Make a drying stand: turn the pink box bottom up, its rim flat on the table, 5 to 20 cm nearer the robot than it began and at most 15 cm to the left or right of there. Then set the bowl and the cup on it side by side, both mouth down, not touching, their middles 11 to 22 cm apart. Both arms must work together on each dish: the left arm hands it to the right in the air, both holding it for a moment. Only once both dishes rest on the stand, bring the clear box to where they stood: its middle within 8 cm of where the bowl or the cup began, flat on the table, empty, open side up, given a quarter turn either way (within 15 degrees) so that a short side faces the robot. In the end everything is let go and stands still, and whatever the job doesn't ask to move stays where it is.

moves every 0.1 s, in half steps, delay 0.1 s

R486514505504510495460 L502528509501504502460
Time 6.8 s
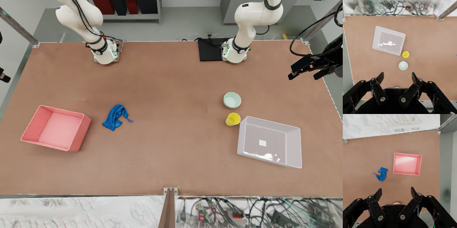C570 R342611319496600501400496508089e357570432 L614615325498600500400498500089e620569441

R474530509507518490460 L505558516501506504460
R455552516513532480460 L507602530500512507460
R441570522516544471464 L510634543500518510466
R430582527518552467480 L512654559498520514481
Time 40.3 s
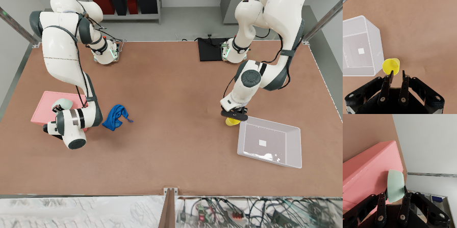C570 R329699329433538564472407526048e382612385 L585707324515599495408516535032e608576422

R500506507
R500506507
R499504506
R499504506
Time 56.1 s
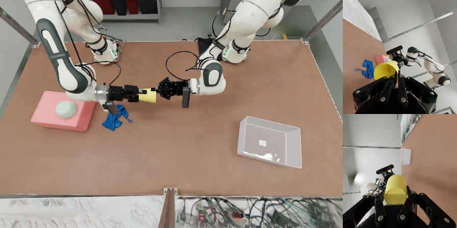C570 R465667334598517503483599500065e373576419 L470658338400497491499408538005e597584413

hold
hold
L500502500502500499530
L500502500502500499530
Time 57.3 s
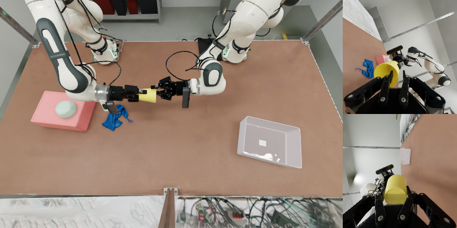C570 R465667334598518503482598501065e373576419 L470659338400497491499407538035e598584413

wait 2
L530500503
L559500506
R470496497 L602504503494506495500
R442492499 L635500503489510488500
R406490498499500506490 L668500497480520480500
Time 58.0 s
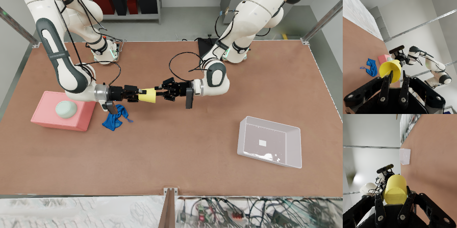C570 R463667334598519503481598500065e372576419 L477661338400501493496408539035e600583414

R384486502500500507490 L682498493473526470500
R355490507502500519490 L690498490469532466500
R338494511503500528490 L687500489467536462500
R326498515505502536490 L682502489464538462500
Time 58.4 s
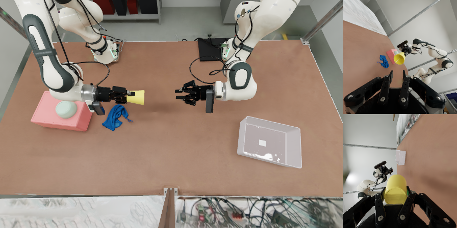C570 R446669333596528503472596497065e368574422 L505663334402520505486417554035e608578419

R322502513503504540490 L676506488464538462500
R324506512502504543490 L670506483464538462500
R326510511502504546490 L667508482466540461500
R327514510502504546490 L666510481464542462500
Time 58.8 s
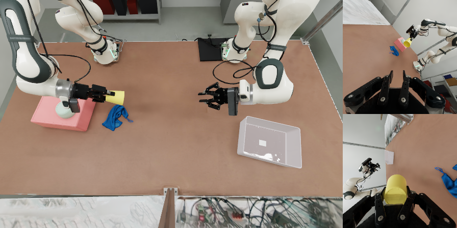C570 R417671333587549504451587496065e361570430 L534665331413546516478433571035e615575423

R328516507502506546490 L668510481464544462500
R328518507504506545490 L670512480465546464500
R326518505504506545490 L671514481465546464500
R326516501502504546490 L671514481465546464500
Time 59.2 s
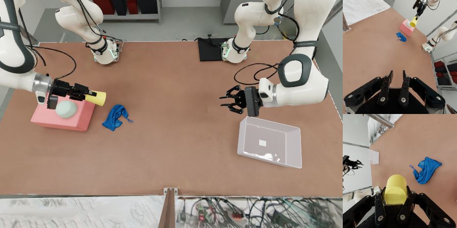C570 R389674335572570503430572495065e356569436 L562668326431570520479454586035e618574424

R325514497502504546490 L671514484467548462500
R325514494500504547490 L671514484467548462500
R324514492500506547490 L671516484466548461500
R322514493500506547490 L670532483467544462500
